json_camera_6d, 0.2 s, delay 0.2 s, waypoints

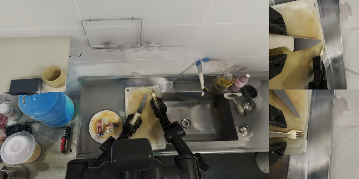R 161 74 1462, -20 -67 72, 97 -21 8, 34. L 16 203 1411, 42 -59 70, 89 41 -18, 51. Camera 1513, 0 -39 -92
{"right": {"position": [0.161, 0.074, 1.462], "rotation": [-0.093, -0.717, -0.690, 0.975, -0.207, 0.084], "gripper": 0.034}, "left": {"position": [0.016, 0.203, 1.411], "rotation": [0.181, -0.696, -0.694, 0.891, 0.415, -0.183], "gripper": 0.051}}

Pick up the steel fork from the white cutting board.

{"right": {"position": [0.160, 0.067, 1.442], "rotation": [-0.093, -0.717, -0.690, 0.975, -0.206, 0.082], "gripper": 0.044}, "left": {"position": [0.014, 0.194, 1.393], "rotation": [0.187, -0.698, -0.691, 0.888, 0.421, -0.185], "gripper": 0.065}}
